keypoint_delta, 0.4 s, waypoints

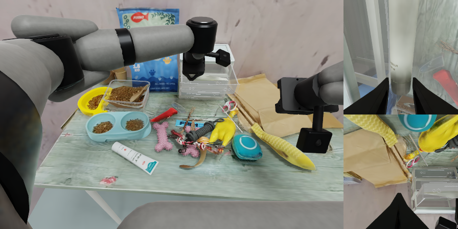R 264 279 303, 3 82 57, -100 0 6, 0. L 69 333 519, 2 93 38, -6 38 -92, 29. Base. Camera 478, 0 72 70, 100 0 0

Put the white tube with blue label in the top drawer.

R500500500 L495444467500503489504503499 B500500500
